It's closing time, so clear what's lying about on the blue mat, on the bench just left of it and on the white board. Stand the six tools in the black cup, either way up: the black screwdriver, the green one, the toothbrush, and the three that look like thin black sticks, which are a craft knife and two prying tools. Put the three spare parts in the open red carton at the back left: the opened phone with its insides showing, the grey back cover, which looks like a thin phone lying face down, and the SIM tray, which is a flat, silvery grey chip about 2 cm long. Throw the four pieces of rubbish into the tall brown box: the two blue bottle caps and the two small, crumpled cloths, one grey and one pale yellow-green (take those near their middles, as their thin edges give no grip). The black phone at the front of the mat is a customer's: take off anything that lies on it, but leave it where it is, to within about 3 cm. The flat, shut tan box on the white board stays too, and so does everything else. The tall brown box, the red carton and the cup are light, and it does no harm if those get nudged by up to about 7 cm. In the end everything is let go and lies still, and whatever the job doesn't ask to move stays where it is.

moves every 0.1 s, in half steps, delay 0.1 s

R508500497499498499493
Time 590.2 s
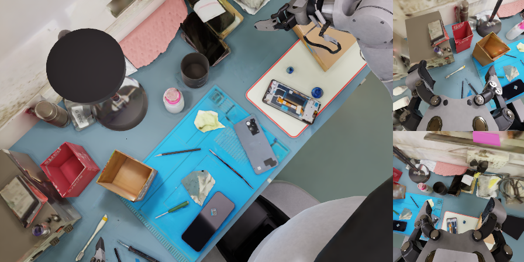C580 R541671352434562542554501584120e632678283 L432692216462556574589501545121e519683132

R514502494497498494493
R538532487493490485477e555462506
R555558478488480478480e576450499
R570594482488474469471
R568610479487470468481
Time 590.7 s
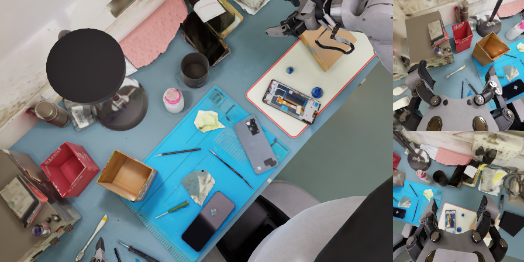C580 R552684346439575526539500592085e641671283 L432692216462556574589501545121e519683132

R562620479487468468473e554448499
R558620481488466469482e554436513
R562624479491462463472
R559624479494460463480
R555620484498458462488e508446541
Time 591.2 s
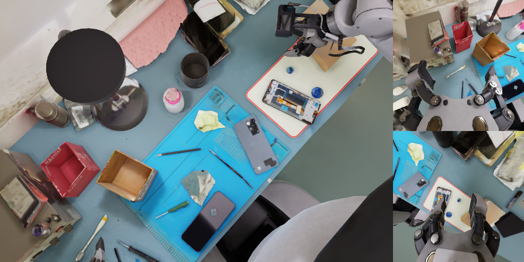C580 R564712341456590504508500600047e648662286 L432692216462556574589501545121e519683132

R554618485499456460500e496448550
R549614492502460463500
R535608495504468470500
R511578494503484486500
R497552494500496497500e486506509
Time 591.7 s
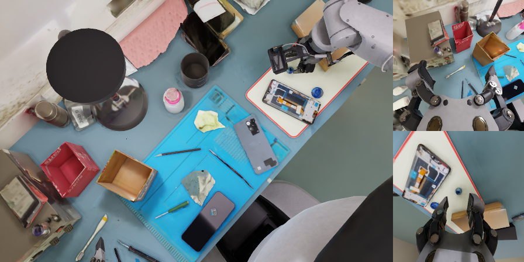C580 R574740339482598496478500598045e645659292 L432692216462556574589501545121e519683132

R497524500e496490513
R506506503
R501498504
hold
hold
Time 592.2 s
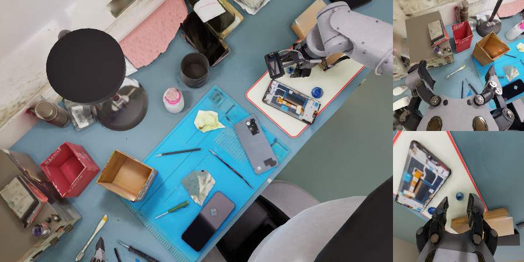C580 R574742339483598496478500597045e644660293 L432692216462556574589501545121e519683132

R500504503
R500508503
R500512500
R501514499e500486511
R501514499e500482514
R507510504
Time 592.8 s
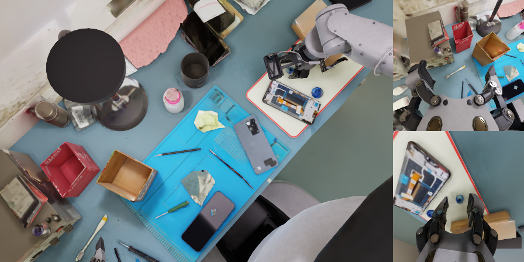C580 R574745339483598496477500597045e643659293 L432692216462556574589501545121e519683132

R504510504
R501510501
R499510499
R499508499e497488511
R499508499e497484514
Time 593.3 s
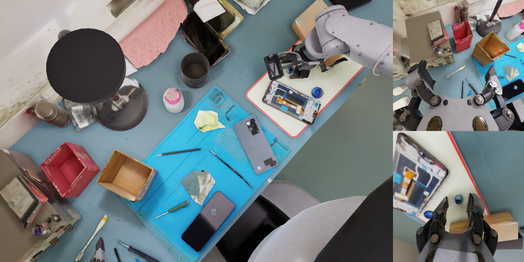C580 R574748339482598496478500597045e643658294 L432692216462556574589501545121e519683132

R504506504
R503506503
R503508500
R500500500
hold
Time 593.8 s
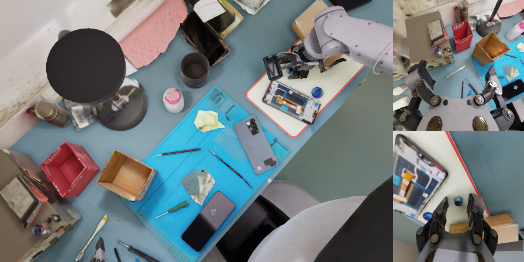C580 R574748339483598497477499597045e643657296 L432692216462556574589501545121e519683132

hold
hold
R500500500500500500460
R500498500500500500460
R500498500500500500468
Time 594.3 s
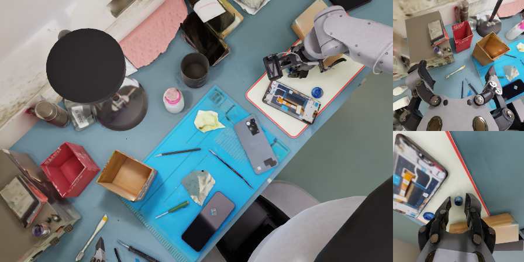C580 R574748339483598496477500597019e643657296 L432692216462556574589501545121e519683132

R500500500501500501481
R500500500501500501481
R501500499500500500481
R500498500
hold
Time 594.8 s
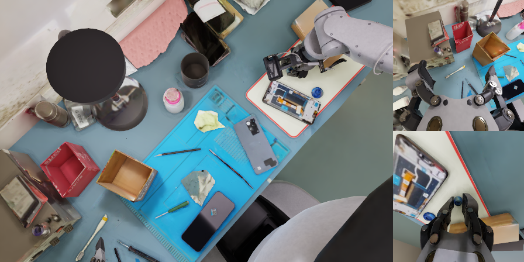C580 R574748339482598497478499597019e643656296 L432692216462556574589501545121e519683132

hold
R499490501
R499480501
R493462499499498501490
R486448492499498504490
R446442475499498513490e506474511
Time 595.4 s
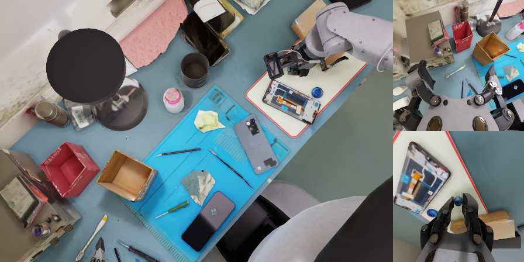C580 R572741338480598495477500597019e643655297 L432692216462556574589501545121e519683132

R412444456496496518490
R393448444495494523490
R385454441495496523490
R383458437493496521490
R379458435493496521490
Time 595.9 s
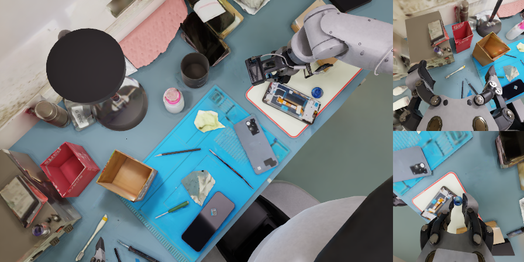C580 R547728325464593491475500597019e639658298 L432692216462556574589501545121e519683132

R380460434495496520490
R380460431496496518490
R382462430496496516490
R380460428496496516490
R382460427496496513490
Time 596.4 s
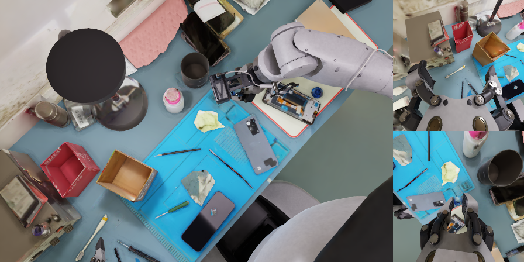C580 R519719310452587487474499596019e624670297 L432692216462556574589501545121e519683132

R384460424495494511490
R383462423497494509490
R384464424499496507490
R384462418499494504490e390500507
R387464418e384486510
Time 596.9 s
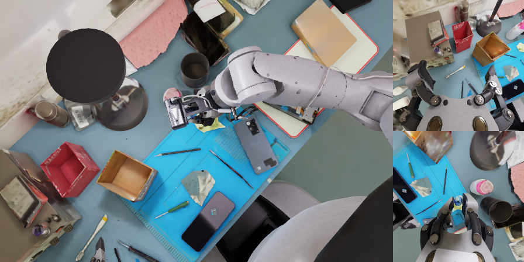C580 R488710289448584484471500596019e596676295 L432692216462556574589501545121e519683132

R391464420503494494490
R393466415503494491490
R391466408504492487490
R395470407507492482490e353432477
R402480402511492474490e347410463
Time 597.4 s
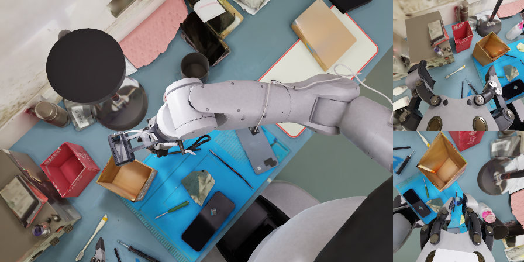C580 R463705269461591486467501594019e564668288 L432692216462556574589501545121e519683132

R410490409515492467490
R437524425512494470490
R461550443510494476490
R487578473505498486490e463474458
R496582487e488494483
